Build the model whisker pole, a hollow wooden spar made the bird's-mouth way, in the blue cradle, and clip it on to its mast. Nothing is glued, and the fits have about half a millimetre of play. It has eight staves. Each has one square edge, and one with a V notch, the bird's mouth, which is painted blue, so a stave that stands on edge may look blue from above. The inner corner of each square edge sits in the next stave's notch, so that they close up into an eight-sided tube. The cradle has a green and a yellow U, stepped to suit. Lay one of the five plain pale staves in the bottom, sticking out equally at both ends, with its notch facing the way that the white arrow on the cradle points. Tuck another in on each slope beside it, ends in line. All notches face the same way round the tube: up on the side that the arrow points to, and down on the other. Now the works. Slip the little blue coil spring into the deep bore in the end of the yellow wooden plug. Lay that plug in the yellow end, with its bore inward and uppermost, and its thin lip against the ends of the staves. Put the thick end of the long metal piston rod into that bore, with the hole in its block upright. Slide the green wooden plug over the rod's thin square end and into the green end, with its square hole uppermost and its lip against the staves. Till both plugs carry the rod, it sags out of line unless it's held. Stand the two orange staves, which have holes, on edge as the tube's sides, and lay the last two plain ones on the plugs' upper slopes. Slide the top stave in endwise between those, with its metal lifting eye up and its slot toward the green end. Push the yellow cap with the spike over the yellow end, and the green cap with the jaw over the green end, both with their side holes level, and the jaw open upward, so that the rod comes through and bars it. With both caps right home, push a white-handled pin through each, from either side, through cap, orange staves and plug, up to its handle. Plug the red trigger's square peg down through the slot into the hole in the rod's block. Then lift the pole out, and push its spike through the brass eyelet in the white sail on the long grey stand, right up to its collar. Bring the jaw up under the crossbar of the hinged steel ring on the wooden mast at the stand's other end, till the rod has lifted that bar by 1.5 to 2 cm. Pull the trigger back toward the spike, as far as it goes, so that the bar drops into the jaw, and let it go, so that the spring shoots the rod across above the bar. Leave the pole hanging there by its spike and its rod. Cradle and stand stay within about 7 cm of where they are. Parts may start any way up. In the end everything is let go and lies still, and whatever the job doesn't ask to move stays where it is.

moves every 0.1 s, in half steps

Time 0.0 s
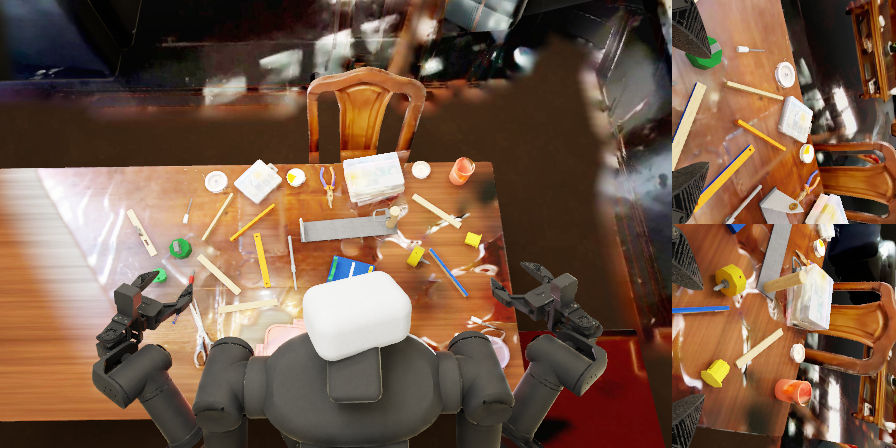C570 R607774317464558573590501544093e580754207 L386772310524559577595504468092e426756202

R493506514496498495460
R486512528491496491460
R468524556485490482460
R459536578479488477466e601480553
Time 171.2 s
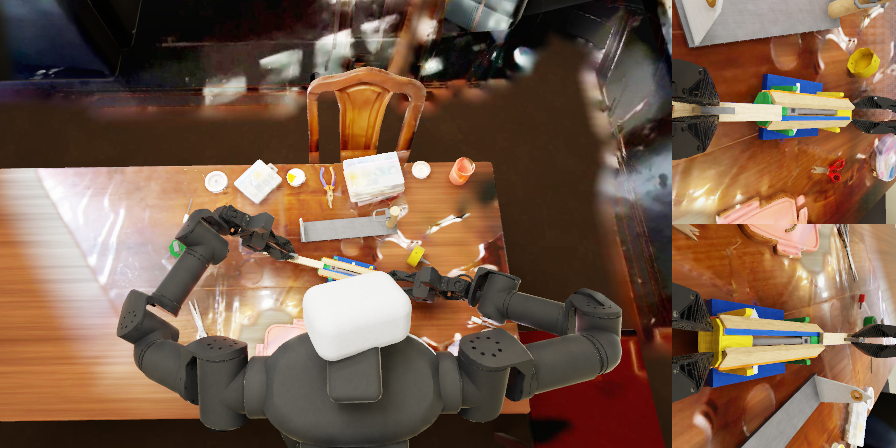C570 R529816314420557520525501597019e628716266 L459806331567570477476491403007e389740267

hold
hold
hold
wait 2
L504500500
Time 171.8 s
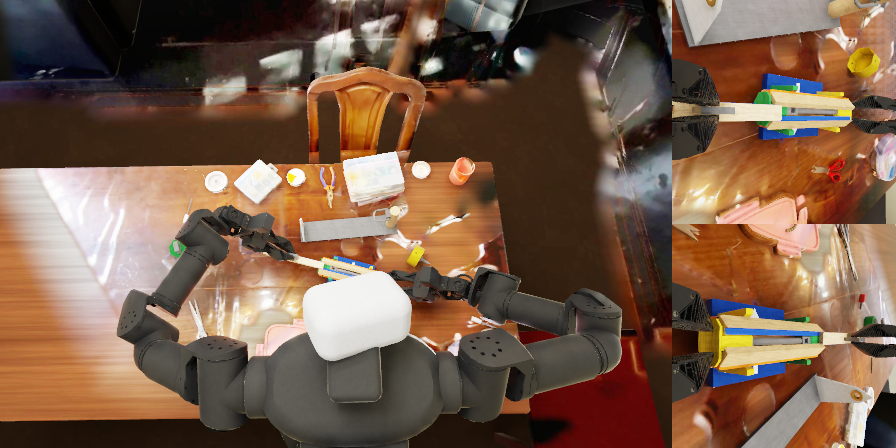C570 R529816314420557520525501597019e628716266 L460807331567570477476490403007e389740267

L510500498
L516500497
L520498495
L524498496
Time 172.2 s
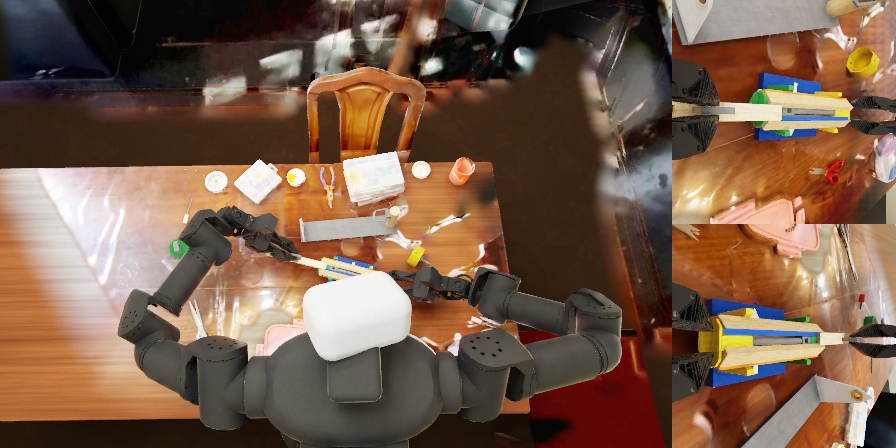C570 R529816314420557520525501597019e628716266 L462807331567571477477490403007e390740267

L526498495
L536498492
L542500490
L547498487
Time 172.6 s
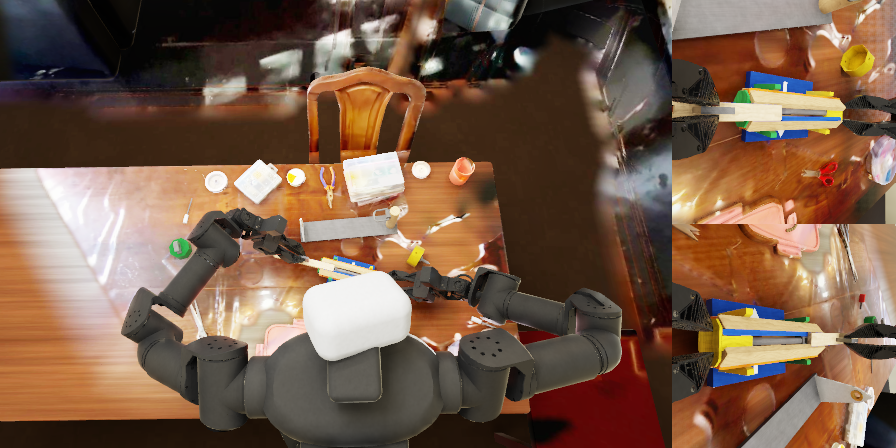C570 R529816314420557520525501597019e628716266 L468807330567571477477490403007e391742268

L547498487
L548498489
L548498489
L547498487
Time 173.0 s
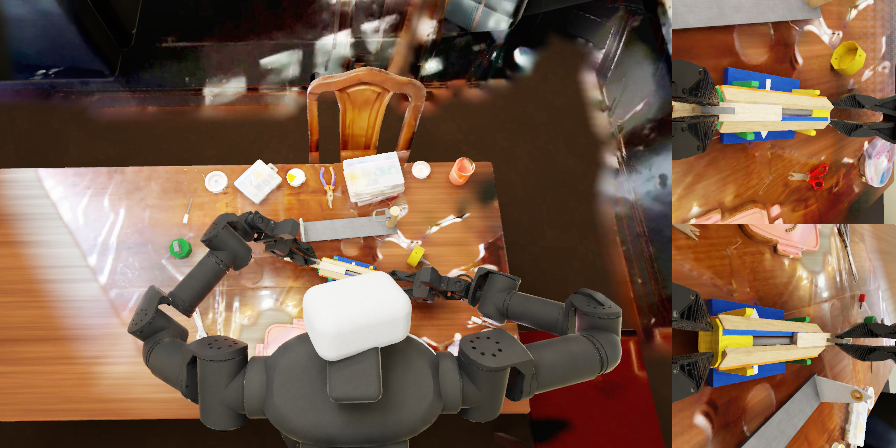C570 R529816314420557520525501597019e628716266 L477807327567571477477490403007e394744268

L547498487e522522499
L547498487e523522498
L549498487
L547498487
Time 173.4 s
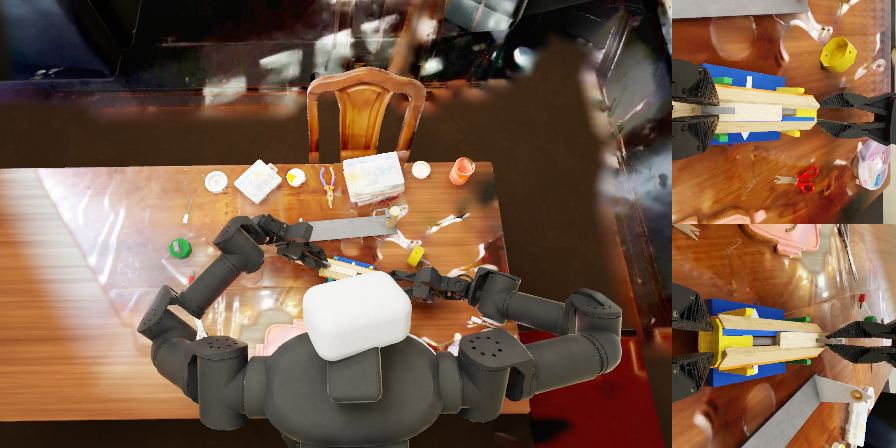C570 R529816314420557520525501597019e628716266 L485807325567571477477490403007e397748268

L549498487
L549498487
L549498487
L547498487
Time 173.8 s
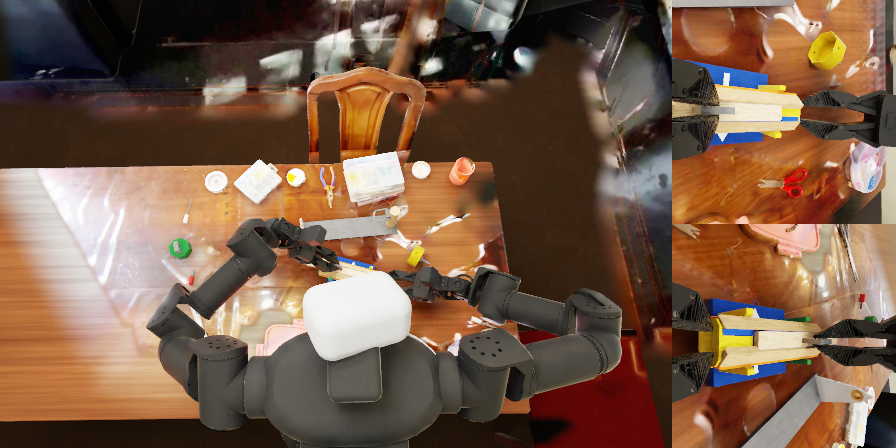C570 R529816315421557520525501597019e628716266 L495807323567571477477490403007e401750270

L547498487
L541498488
L533498491
L524498494
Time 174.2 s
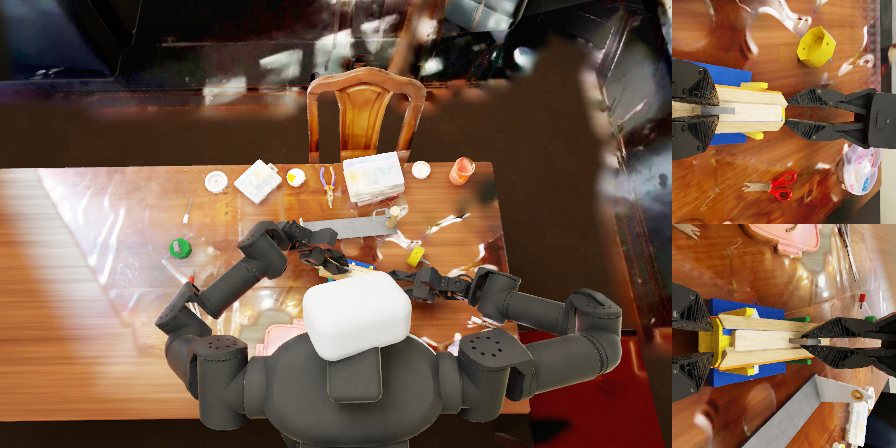C570 R529816315421557520525501597019e628716266 L501807321567571477477490403007e405752271

L520498495
L512498497
L506498499
hold
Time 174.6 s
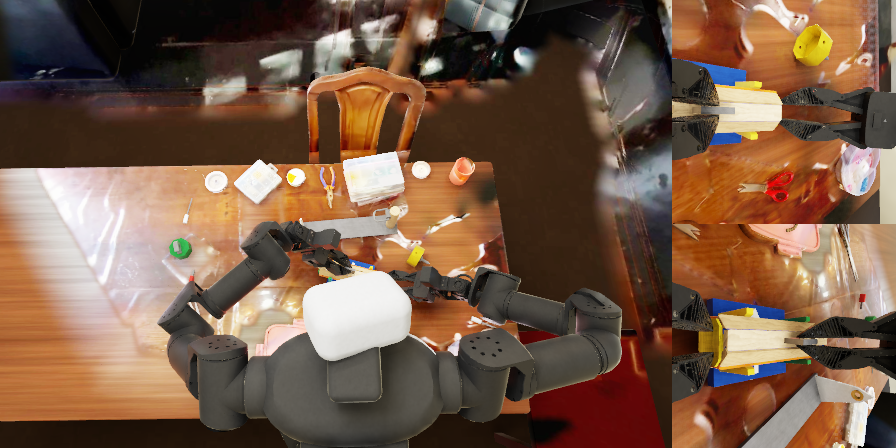C570 R529816315421557520525501597019e628716266 L503807321567571477476490403007e406753271

hold
L502498499502502499514
L502498499502502499514
L501498502500500500512
L501500502500500500506
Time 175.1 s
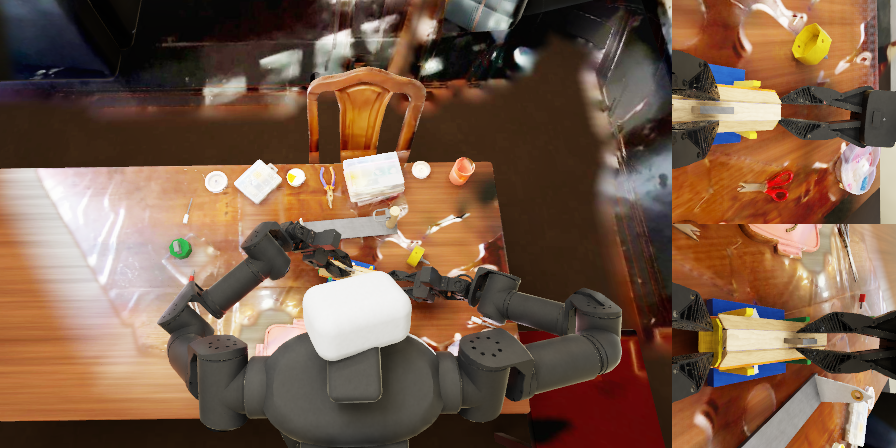C570 R529816314421557520525501597019e628716266 L504807320567570476476491403017e406753271

hold
hold
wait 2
L495494502
L491490504
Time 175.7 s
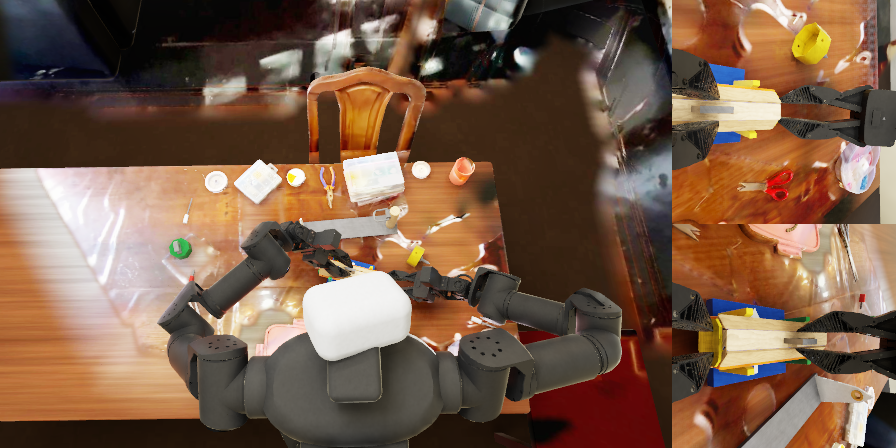C570 R529816315420557520525501597019e628716266 L504807320567570476476491403019e406753271

L480478509
L473470512
L467468515
L467468515
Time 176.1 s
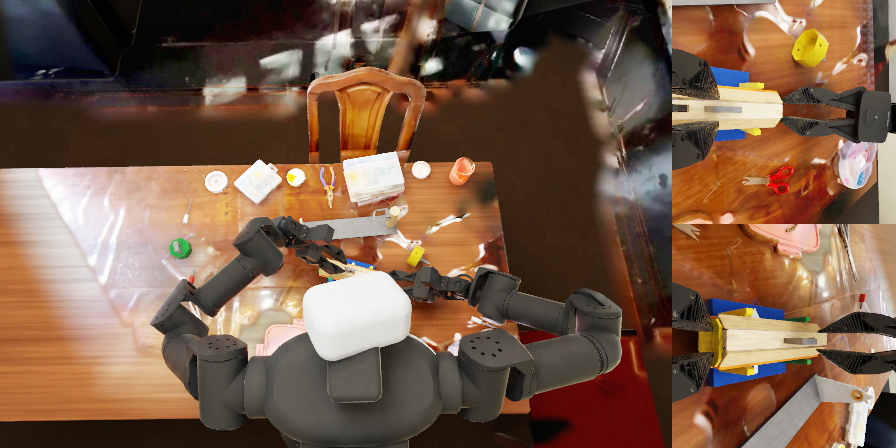C570 R529816315420557520525501597019e628716266 L498801322567570476475491404019e403750271

L480480509
L492492506
hold
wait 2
R505496498
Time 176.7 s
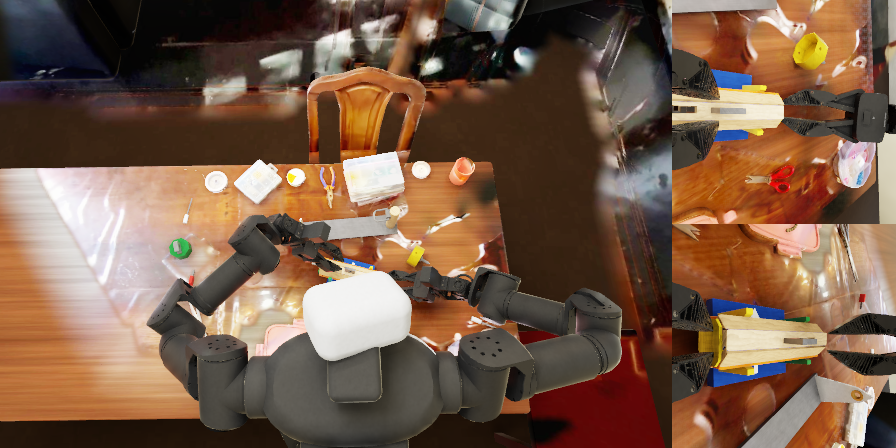C570 R529816314420557520525501597019e628715265 L497799323567570476476491403019e401749272

R510492498
R524478496503502497500
R533468496506504495500
R551468501515512484500
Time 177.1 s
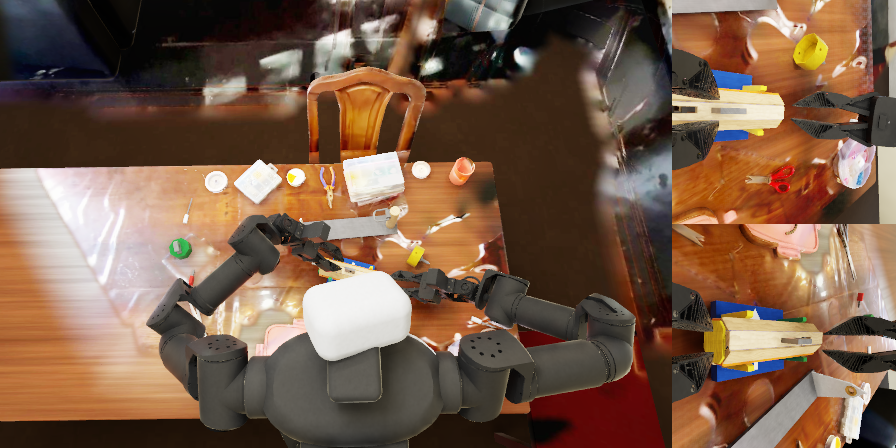C570 R533811314421558522526498597019e630711262 L497799323567570476476491403019e401749271

R563472504524518476500
R572480505533524465500
R579496504536530459500
R576504498537530457500
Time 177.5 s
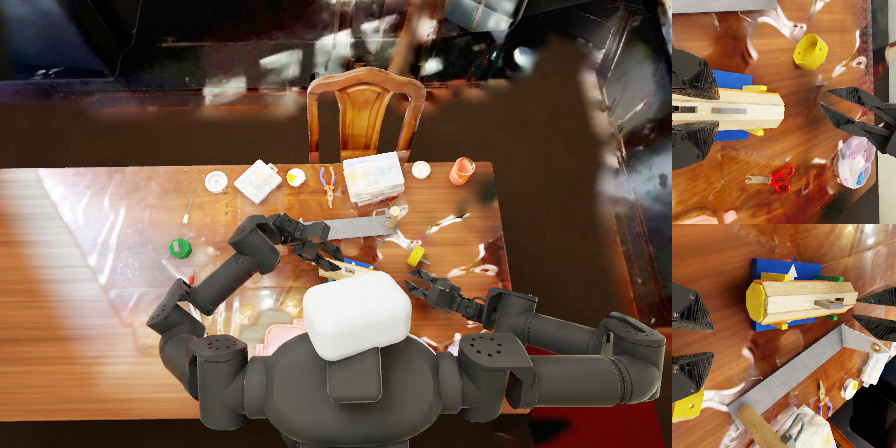C570 R550808317448566554540463584019e633701251 L497799323567570476476491403019e401749271

R578510498536530453500
R571512496530528456500
R559514495526524460500
R539512493515516471500
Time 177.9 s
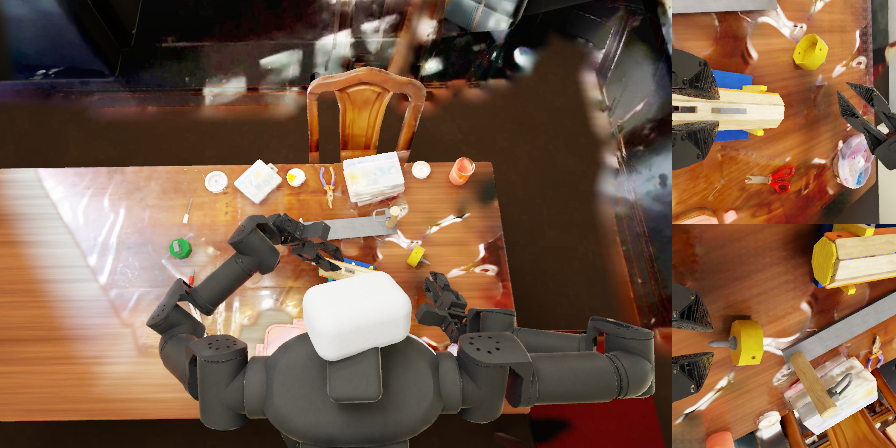C570 R566809319482562576538433564019e633705253 L497799323567570476476491403019e401749271

R523512492509510481500
R512506497505506491500
R502508495
R503504497
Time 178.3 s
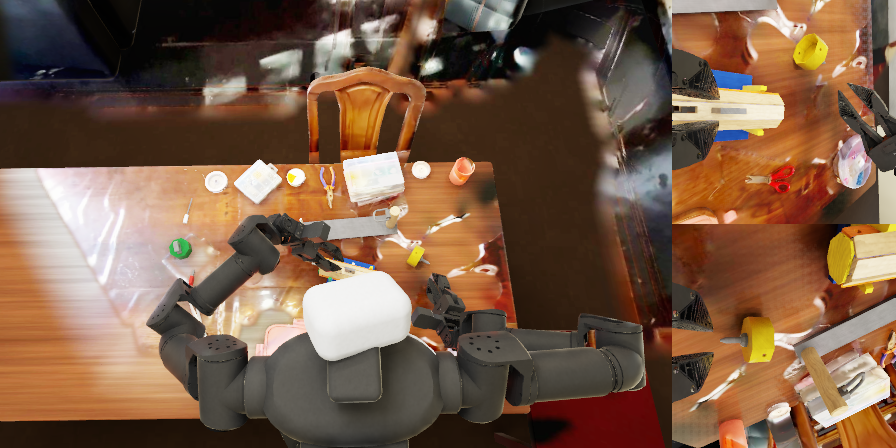C570 R568810318488561579537429560019e632708255 L497799323567570476476491403019e401749271

R503504497
R501504497
R501504497
R503502497
R504502498
R504502498
R504502498
R504502498
R504504498
R504502498
R500514511499500498507
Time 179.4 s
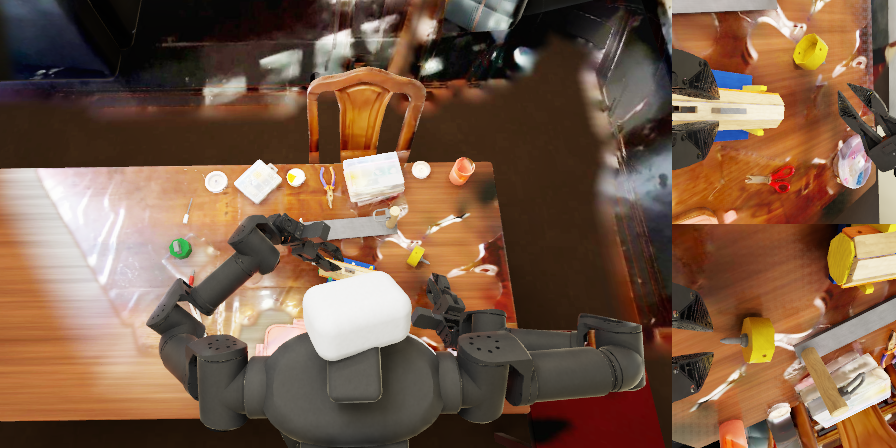C570 R568811318488561578537429561020e632709256 L497799323567570476476491403019e401749271

R498524525499500498507
R495530542500500500505
R495532548
R494534551
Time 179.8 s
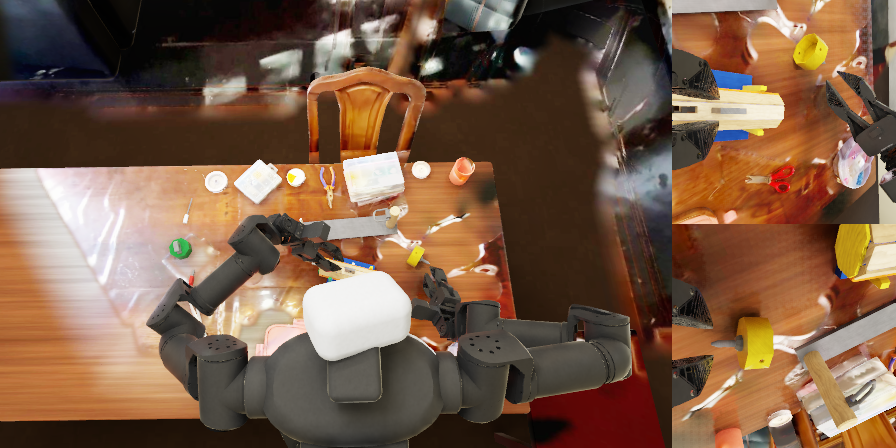C570 R567816324488562578537430561025e630713260 L497799323567570476476491403019e401749271

R494534549
R494526540
R495520533
R497514523
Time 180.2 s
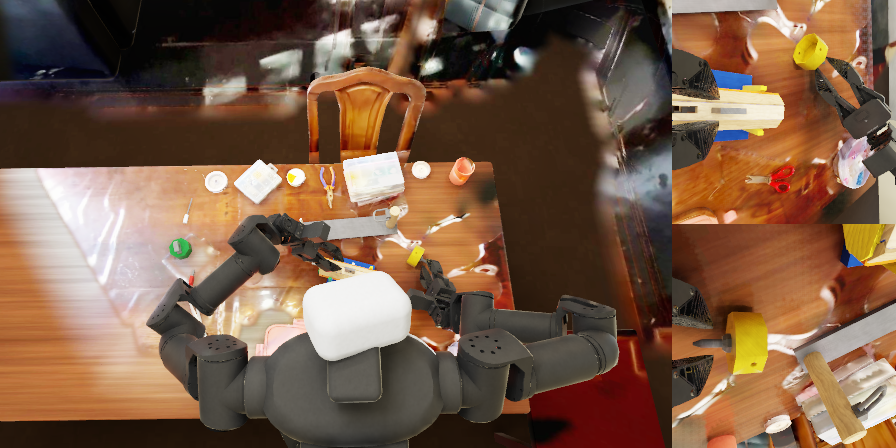C570 R566822333488562578536430561025e627718265 L497799323567570476476491403019e401749271

R498510516
R500506509
R498502505
hold
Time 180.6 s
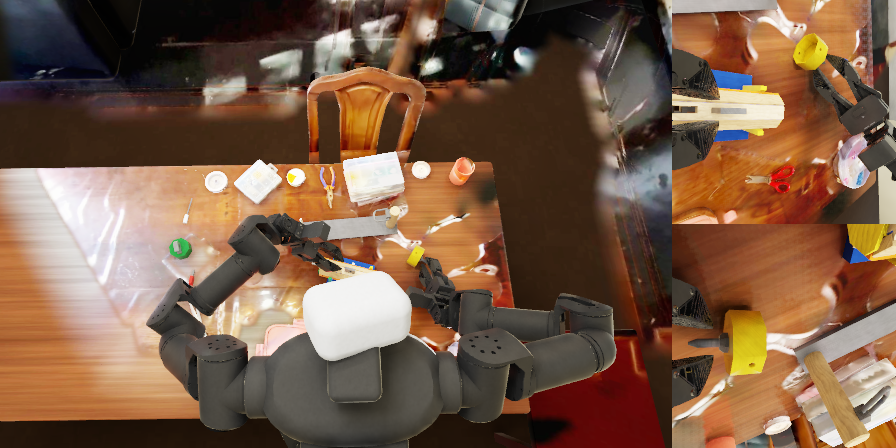C570 R566823334488561578536430561025e627719265 L497799323567570476476491403019e401749271

hold
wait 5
R500500500500498500475
R500500500500498500475
R502500499500500500482
